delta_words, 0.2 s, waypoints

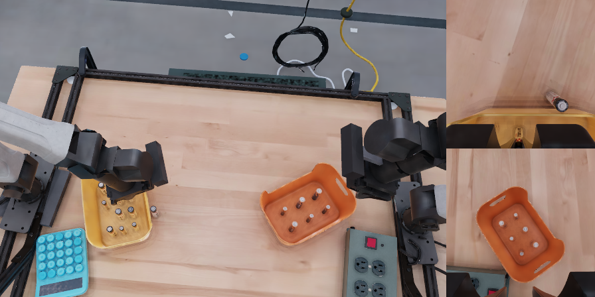R 295 773 293, -45 89 5, 11 0 99, 32. L -206 926 327, 31 95 8, 24 1 -97, 7. Camera 967, 2 90 44, 100 -2 0

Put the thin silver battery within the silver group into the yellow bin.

R right 0 tipaway 0 close 1 L right 0 tipaway 0 open 26
